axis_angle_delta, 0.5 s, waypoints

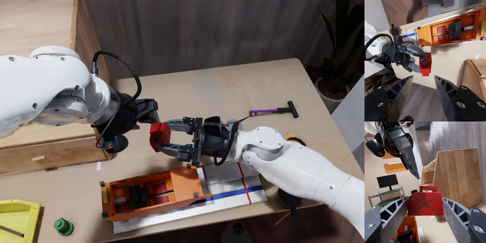R 430 -11 227, 22 97 9, 96 -20 -21, 62. L 432 27 299, 25 -42 -87, 10 91 -40, 45. Camera 88 -12 817, 54 -8 -84, -14 -99 0

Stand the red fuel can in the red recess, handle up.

right position: 0.0 0.0 0.0; rotation: 0.34 -0.85 -0.39 0.1; gripper: 2.1
left position: 0.4 -0.9 -2.4; rotation: 0.85 -0.41 0.33 0.5; gripper: 3.2
